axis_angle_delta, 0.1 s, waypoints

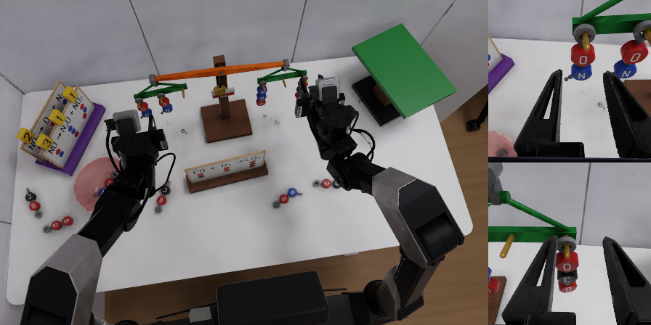R 502 -204 214, 99 0 -17, 0 -100 2, 37. L 457 191 218, 93 3 -37, 4 -100 2, 38. Camera 84 16 944, 32 -5 -95, -15 -99 0

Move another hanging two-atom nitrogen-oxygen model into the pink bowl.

right position: -1.8 0.1 0.6; rotation: 0.07 -0.98 0.19 0.7; gripper: 3.8
left position: 0.0 0.0 0.1; rotation: 0.53 -0.66 0.54 0.7; gripper: 3.8
